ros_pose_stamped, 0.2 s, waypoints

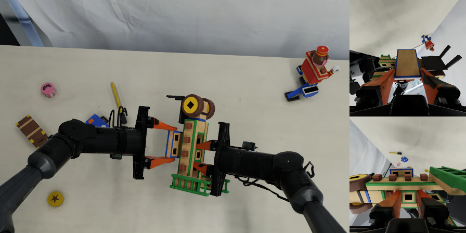R 281 -73 220, 30 84 -46, -91 10 -41, 31. L 298 -14 237, 18 -88 -44, 89 -4 45, 64. Camera -17 -42 989, 46 2 -89, 4 -100 0
right_pose: {position: {x: 0.2806, y: -0.0735, z: 0.2196}, orientation: {x: -0.643, y: 0.561, z: 0.193, w: 0.484}}
right_gripper: {position: 0.0311}
left_pose: {position: {x: 0.2977, y: -0.0139, z: 0.2370}, orientation: {x: 0.687, y: 0.496, z: -0.220, w: 0.484}}
left_gripper: {position: 0.0638}

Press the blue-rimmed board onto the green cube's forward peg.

right_gripper: {position: 0.0000}
left_pose: {position: {x: 0.2961, y: -0.0147, z: 0.2379}, orientation: {x: 0.687, y: 0.493, z: -0.225, w: 0.484}}
left_gripper: {position: 0.0227}
